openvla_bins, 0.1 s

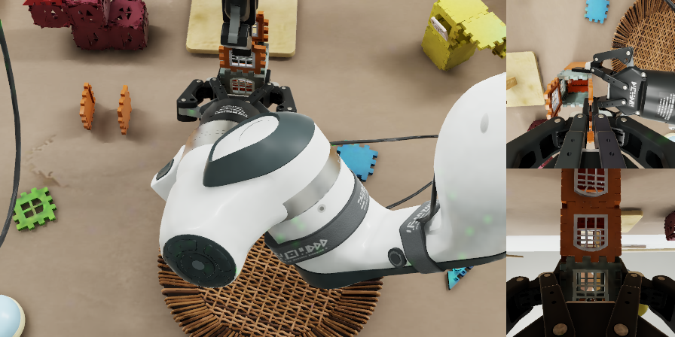R -11 -115 941, 10 -58 81, -99 -9 6, 54. L -13 -141 850, 0 51 86, -12 85 -51, 6. Camera 867, 0 -51 -86

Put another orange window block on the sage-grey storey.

128 128 128 128 128 128 43 128 127 126 128 128 128 0
